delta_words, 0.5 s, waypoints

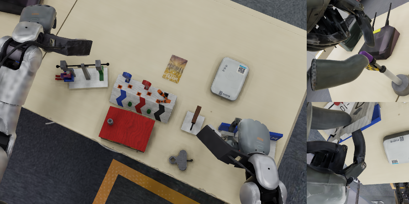R 209 1092 225, -31 95 1, -8 -4 100, 3, tips -22 156 33, -9 159 81, -19 121 31, -40 123 35, -59 115 34. L -281 1060 513, -20 98 4, -8 2 -100, 19, tips 45 -121 84, 40 -148 118, 16 -111 61, -1 -116 67, -23 -112 66. Camera 1228, 0 96 28, 100 0 0

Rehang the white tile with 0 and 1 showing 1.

R left 33 up 89 near 11 tipaway 11 cw 1 tipleft 14 close 3t499500500i500501500r500500500 L right 100 up 7 near 84 cw 8 tipright 19 open 5t500500499i500500500
